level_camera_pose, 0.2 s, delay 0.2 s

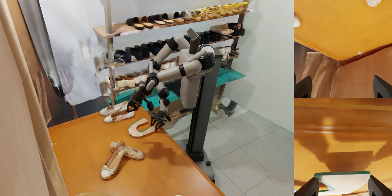R 49 1026 1141, -47 82 -32, 56 0 -83, 49. L -101 761 1015, -55 83 10, -17 1 -99, 60. Camera 1191, 0 56 83, 100 0 0
R512756535453582468556500417049 L475690504445583510483501401060

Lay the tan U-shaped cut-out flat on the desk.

R513759533454582467557499418063 L476691503445583509484500401059
